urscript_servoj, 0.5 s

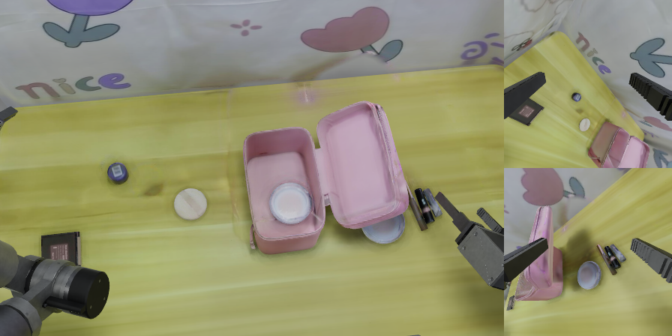R joints 55 -79 -61 -137 54 58 13, 291 -341 143, 80 24 -55, -17 -79 -60, 92. L joints -126 -112 99 -141 22 140 -43, 434 334 260, 60 -15 -79, 56 -62 54, 92. Camera 49 13 1178, 31 -4 -95, -11 -99 0
servoj([0.9666, -1.3814, -1.0588, -2.3947, 0.9373, 1.0046, 0.2282]) # right
rq_move(0) # right
servoj([-2.2058, -1.9574, 1.7326, -2.4601, 0.3779, 2.4492, -0.7534]) # left
rq_move(0) # left

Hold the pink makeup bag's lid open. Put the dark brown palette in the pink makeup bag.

servoj([0.9407, -1.3095, -1.1850, -2.2560, 1.3102, 0.8725, 0.0457]) # right
servoj([-1.7736, -1.8705, 2.0263, -2.4663, 0.3820, 2.3673, -0.4136]) # left
